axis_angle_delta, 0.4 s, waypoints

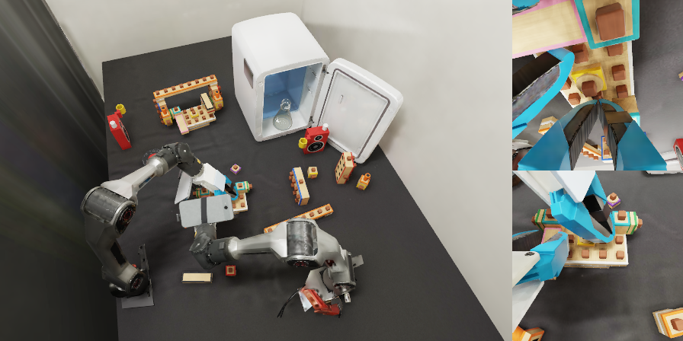R 255 104 57, 78 9 -62, 12 -99 0, 29. L 282 6 57, -6 -47 -88, 99 -12 0, 0. Camera -191 -45 1030, 51 -3 -86, -3 -100 1

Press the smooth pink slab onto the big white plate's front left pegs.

right position: 0.3 -0.1 0.1; rotation: 0.25 -0.38 -0.89 0.4; gripper: 4.2
left position: 0.0 0.0 0.0; rotation: 0.15 -0.60 -0.78 0.1
